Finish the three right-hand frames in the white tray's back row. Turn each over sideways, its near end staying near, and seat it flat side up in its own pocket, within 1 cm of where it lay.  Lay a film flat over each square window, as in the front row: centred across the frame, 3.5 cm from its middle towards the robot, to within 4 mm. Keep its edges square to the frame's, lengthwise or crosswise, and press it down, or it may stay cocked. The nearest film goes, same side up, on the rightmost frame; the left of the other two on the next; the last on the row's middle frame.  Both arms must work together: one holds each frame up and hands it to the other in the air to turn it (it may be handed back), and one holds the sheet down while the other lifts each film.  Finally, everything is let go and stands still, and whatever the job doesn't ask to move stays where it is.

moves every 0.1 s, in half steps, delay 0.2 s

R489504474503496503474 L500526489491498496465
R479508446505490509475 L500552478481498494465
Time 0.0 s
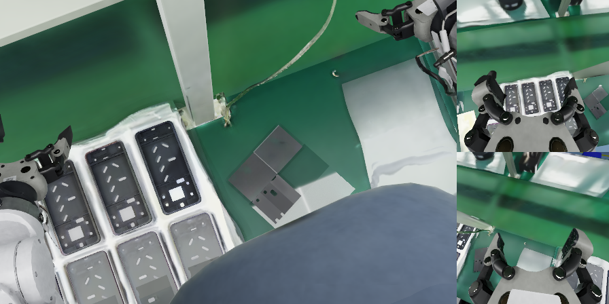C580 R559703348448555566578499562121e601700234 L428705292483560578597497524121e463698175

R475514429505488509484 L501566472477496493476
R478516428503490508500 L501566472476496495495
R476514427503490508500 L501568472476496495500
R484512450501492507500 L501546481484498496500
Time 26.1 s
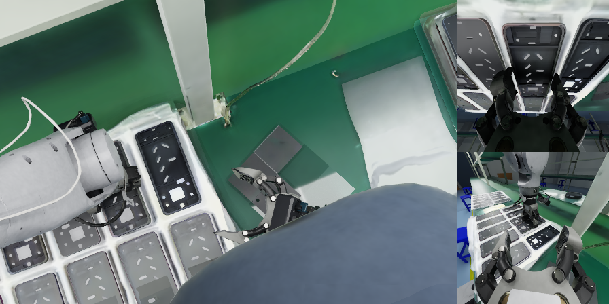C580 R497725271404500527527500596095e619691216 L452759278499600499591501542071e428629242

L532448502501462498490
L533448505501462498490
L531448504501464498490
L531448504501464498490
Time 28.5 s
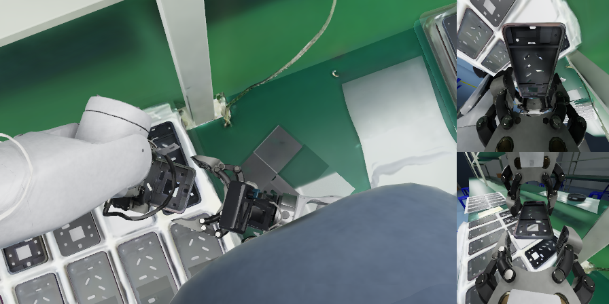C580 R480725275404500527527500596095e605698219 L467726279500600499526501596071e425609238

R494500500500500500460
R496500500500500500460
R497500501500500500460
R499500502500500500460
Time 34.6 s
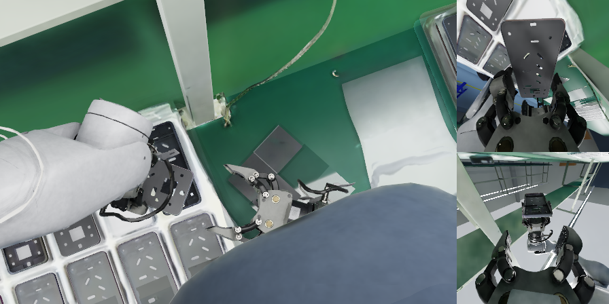C580 R495725271404499527473500404095e590692193 L467729279500600500534500594072e427609239

R498496499 L473536497499536502490e505512509
Re518500508 L474536500499538502490e509510510
Re522500509 L471534501501538503490
L472536499501536503490
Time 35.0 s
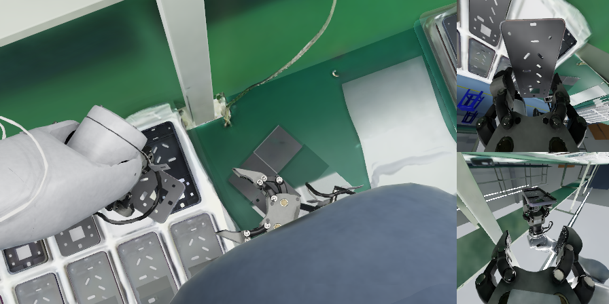C580 R497725271404499527473500404095e594692193 L463735279500600501555500584072e427611240

L472536499499538502490
L474536500499538502490
L471536501501538503490
Re518500509 L472536499501538503490
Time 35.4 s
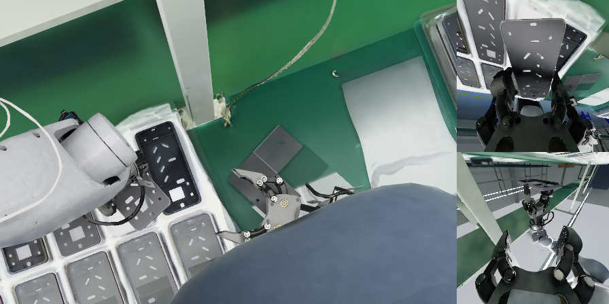C580 R497725270404499526474500404095e597692194 L458742279499600501576500565072e428614241

Re520500510 L475538498499534502490
L478540500499532502490
L485554500501518503490
L491566501
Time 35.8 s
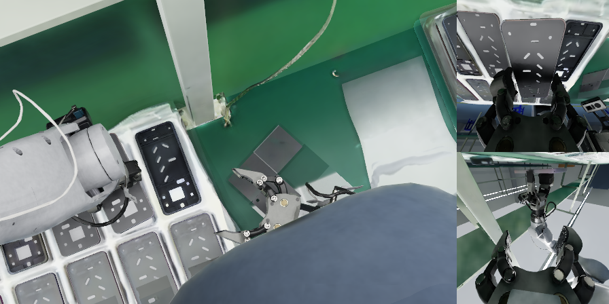C580 R497725270404499527473500404095e598692195 L453749279499600502590500543072e431618244

L499560497
L500546500
L501530503
Re515500506 L499522502
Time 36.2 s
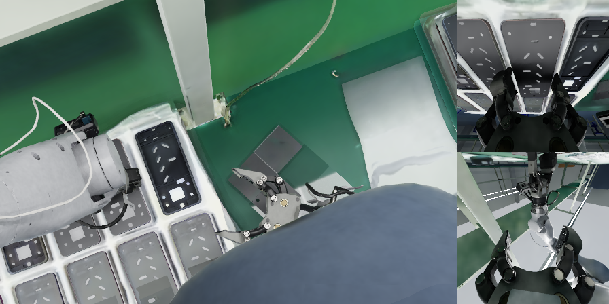C580 R497725270404499527473500404095e599692195 L452760278499600502592500539072e433626246

Re514500508 L501514503e497516497
L498508504
L500502504500500500515
L499502502500500500515
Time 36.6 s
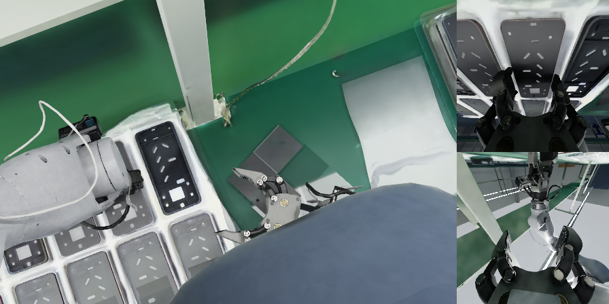C580 R497725270404499527473500404095e600692196 L452764278498600502592501538072e433630246

L499502502500500500513
hold
L498500504
hold
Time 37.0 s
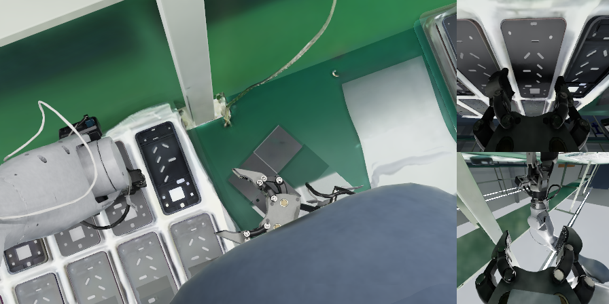C580 R497725270404499527473500404095e600692196 L452764278499600502592501538085e433631246

hold
L506472502
L507446503
L532452517
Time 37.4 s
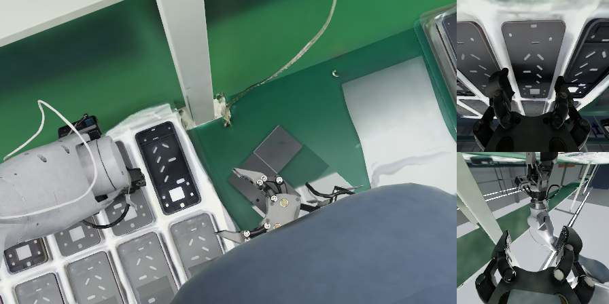C580 R497725270404499527473500404095e600692196 L452764278498600502592501538085e433630246

L554474527
L568486528499500497500
L547490522
L536494517
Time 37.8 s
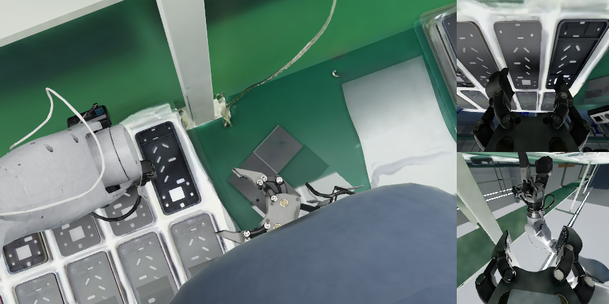C580 R497725270404499527473500404095e600692196 L459757282498600502592501538085e435625247

L535498514
L537496515499500497500e511512505
L530496512e507512503
L521498511
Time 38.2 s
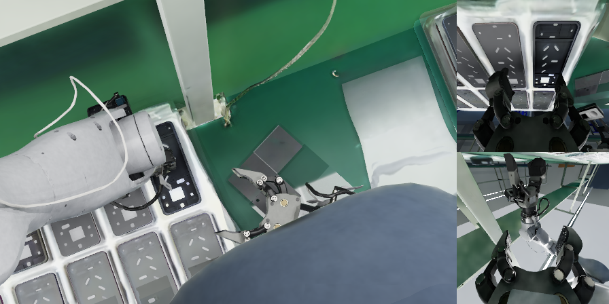C580 R497725270404499527473500404095e600692196 L467755285499600501592500538085e439626249

L517498507
L517498505
L515498506
L515500506
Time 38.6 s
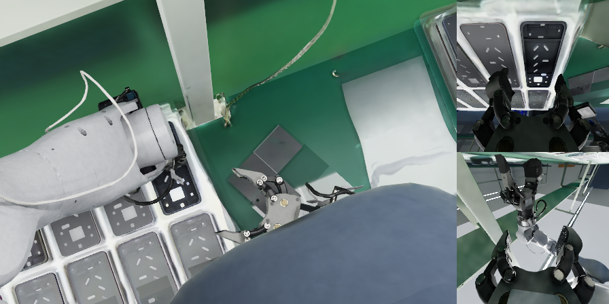C580 R497725270404499527473500404095e600692196 L470755287500600501592500538085e441627250

L513500505
L511498505
Re509500504 L506498502
Re509500504
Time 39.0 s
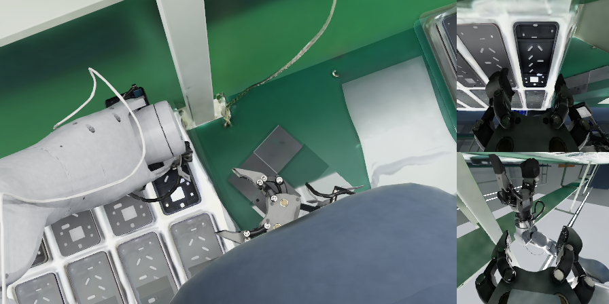C580 R497725270404499527473500404095e600692196 L473755288500600501592500538085e442628250

hold
hold
hold
L502516501498502499500
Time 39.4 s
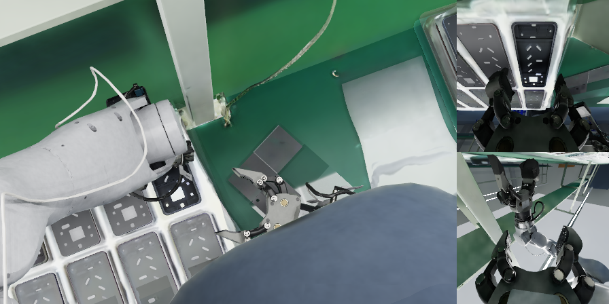C580 R497725270404499527473500404095e601692197 L474755288500600501592500538085e443628251

L502528501
L501530498497504501500
L499524497
L500520500
L498518499
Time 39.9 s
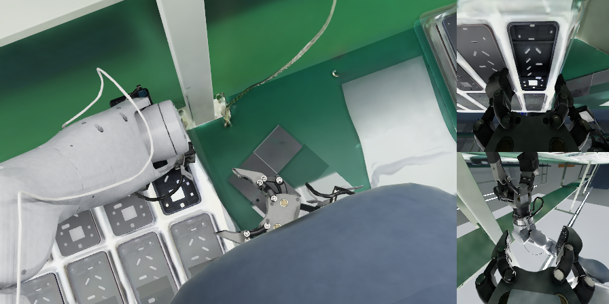C580 R497725270404499527473500404095e601692197 L474759288500600500593500537085e445632251

L501516498
L501510498
L500510500
L497512501
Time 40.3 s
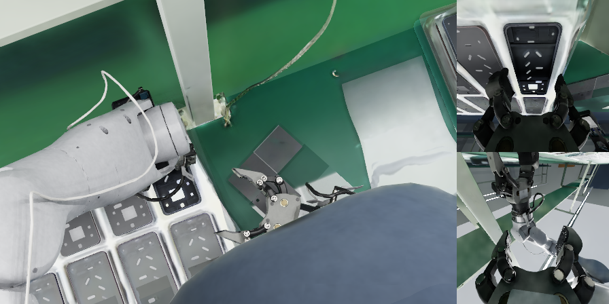C580 R497725270404499527473500404095e601692197 L474762288500600499593500537085e446635251

L498510499
L501508498
L500504500500500500460
L500502500500500500460
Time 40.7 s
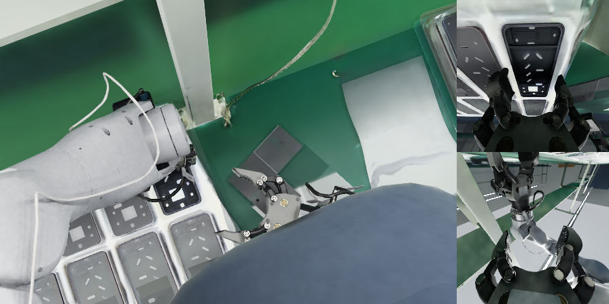C580 R497725270404499527473500404095e601692197 L474764288500600500593500537085e446636251

L498500499500500500460
L498500499500500500460
L498500499500500500460
L500500500500500500460
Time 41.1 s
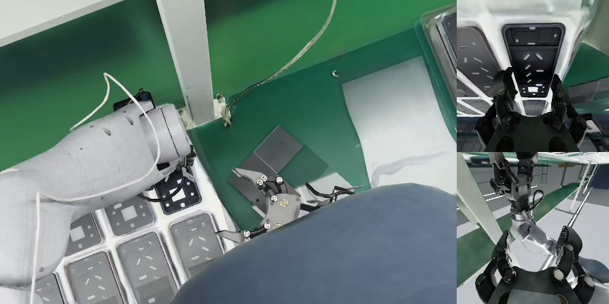C580 R497725270404499527473500404095e601692197 L474764289500600500593500537071e446636251

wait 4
L500486500
L500474500
L496458498500492500490
L495448496502482501490
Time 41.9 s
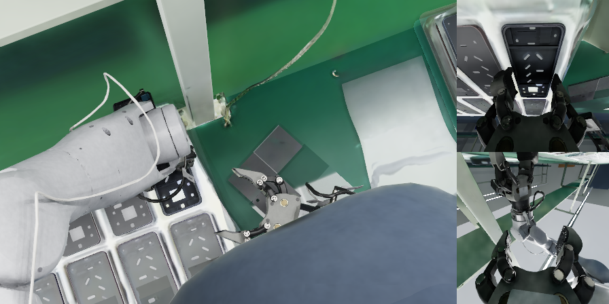C580 R497725270404499527473500404095e601692197 L474763288500600499593501537071e446635251

L494446493503472499490
L494448489501464498490
L493448486499462497490
L495448487501462498490
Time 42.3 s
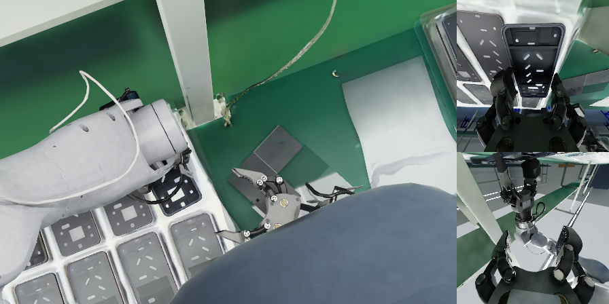C580 R497725270404499527473500404095e601692197 L473753287499600500586501551071e440628249

L494448489500462500490
L495450487500462500490
L494448489501462498490e485454485
L493448486501462498490e490446487
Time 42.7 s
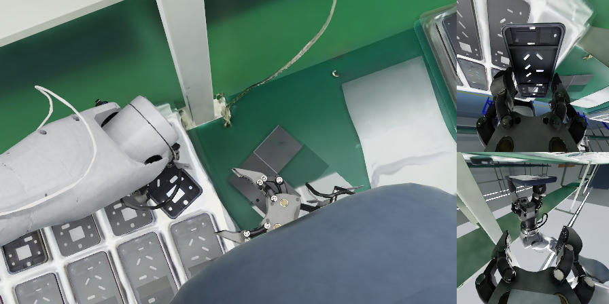C580 R497725270404499527473500404095e601692197 L470744284499600499568501573071e432623245

L487448490501464503490
L487450488500464500490
R475500507 L491450490500462500490
R451500514498502499500 L491450490502462501490
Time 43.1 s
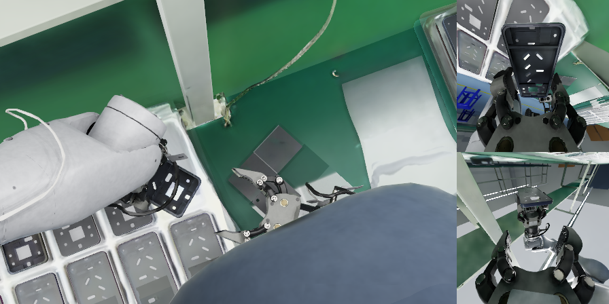C580 R497725270404499527473500404095e601693197 L469734281500600499546501589071e429614242

R459498511 L496468494503480499490
R464496509 L499486497
R466502510 Le509488504
R461498510 Le513488505
